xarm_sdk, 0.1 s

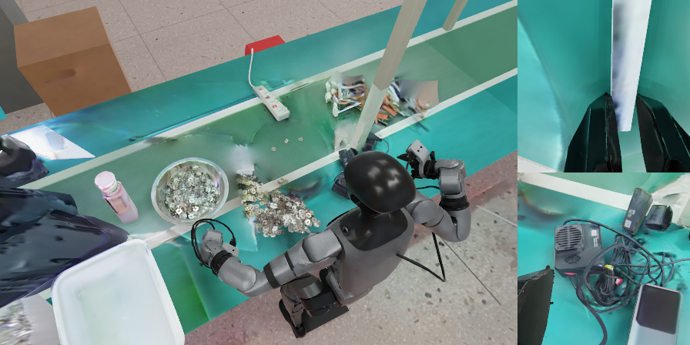R 164 -270 194, 72 35 -60, 40 -91 -4, 80. L 207 390 13, 13 18 -98, -82 57 0, 13. Camera -172 379 1050, 49 -23 -84, -43 -90 0
right.set_servo_cartesian([164.5, -270.5, 193.6, -175.8, -53.2, 20.6])
right.set_gripper_position(850)
left.set_servo_cartesian([206.6, 389.9, 12.6, -179.8, 12.7, -124.9])
left.set_gripper_position(142)

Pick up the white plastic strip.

left.set_servo_cartesian([206.4, 386.8, 19.8, -179.7, 12.2, -125.0])
left.set_gripper_position(0)
